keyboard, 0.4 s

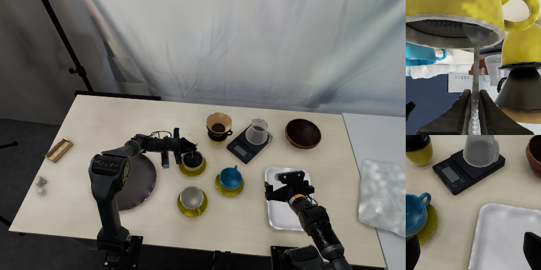R 293 828 349, -11 67 73, 99 0 15, 99. L -28 896 537, 88 45 13, -12 -4 99, 7. Camera 1023, 1 83 56, 100 -2 0

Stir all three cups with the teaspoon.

L> a4 f1 s32 x7
